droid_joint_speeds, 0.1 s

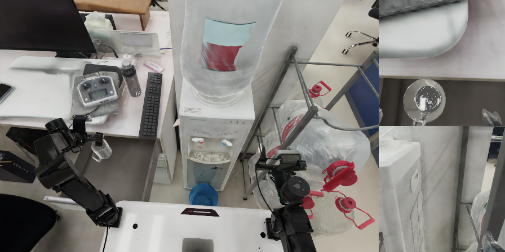R joints 6 2 0 1 4 0, 245 -290 166, 100 1 -5, 1 -100 0, 88. L joints 40 92 45 -7 27 36, 322 475 48, 64 -3 -77, -5 -100 0, 87. Camera -124 3 838, 56 4 -83, 7 -100 0

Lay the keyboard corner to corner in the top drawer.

[0.00, 0.00, 0.00, 0.00, 0.00, 0.00, 0.00, -0.75, -0.38, 0.32, -0.43, -0.47, -0.73, 0.00]
